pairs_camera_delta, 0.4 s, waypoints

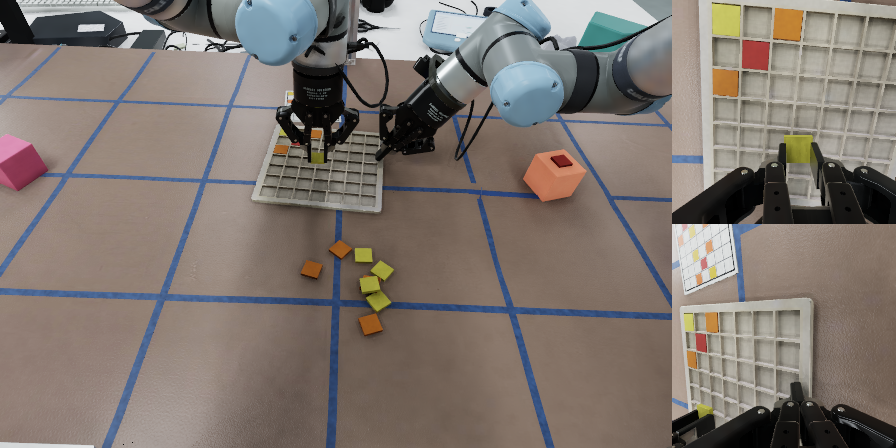R 85 -132 765, -57 50 65, 82 44 37, 0. L -32 -122 715, -4 67 75, 100 3 2, 24. Camera 500, 3 -67 -75

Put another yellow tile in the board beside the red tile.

R: rotation rx=+0.1 ry=+0.0 rz=+0.0 | L: position x=-16 y=-28 z=+50 rotation rx=-0.2 ry=+3.8 rz=+4.2 grip=-24
